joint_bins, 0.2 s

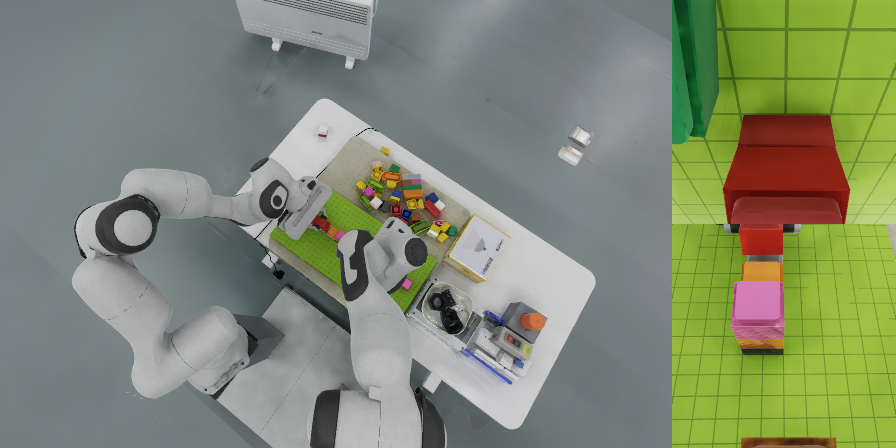R joints 33 24 -3 -121 45 149 -55, 510 73 143, 0 40 -92, 100 3 2, 31. L joints 76 47 -60 -135 -7 147 -21, 487 250 98, 4 -71 -70, 100 5 1, 31. Camera 257 8 1267, 21 16 -96, 61 -79 0

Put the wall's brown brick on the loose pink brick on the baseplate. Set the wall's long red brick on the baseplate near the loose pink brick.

119 124 127 121 130 126 117 0 130 124 125 127 128 126 127 0
